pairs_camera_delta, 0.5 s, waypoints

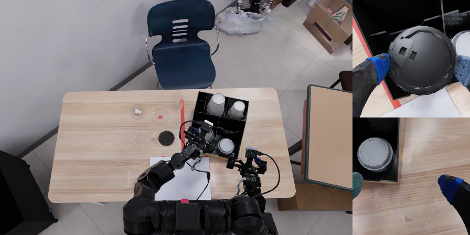R 311 180 1179, 10 -36 93, 99 13 -6, 94. L 134 81 1209, 33 -25 91, 87 46 -19, 75. Camera 1293, 0 -38 -92

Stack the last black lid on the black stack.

R: position x=+0 y=+1 z=+1 rotation rx=+0.0 ry=-0.4 rz=-0.4 grip=+1 | L: position x=+2 y=+7 z=+12 rotation rx=+0.2 ry=-0.1 rz=+0.7 grip=-9
